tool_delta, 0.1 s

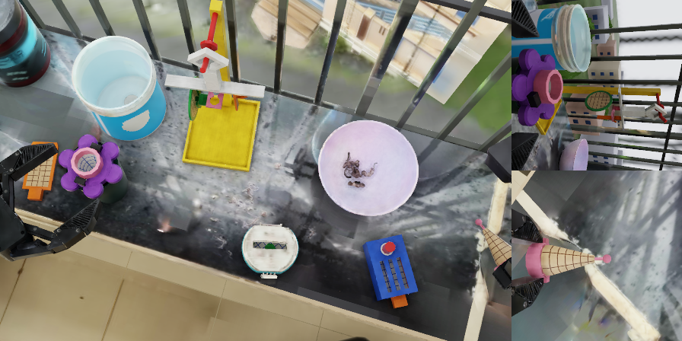R 384 844 99, 9 98 -19, 88 1 47, 39. L -241 778 238, 74 14 65, 66 -1 -75, 103. Camera 891, 0 96 29, 100 0 0

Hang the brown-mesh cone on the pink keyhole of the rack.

R515478482500511498461 L500501469503497498499
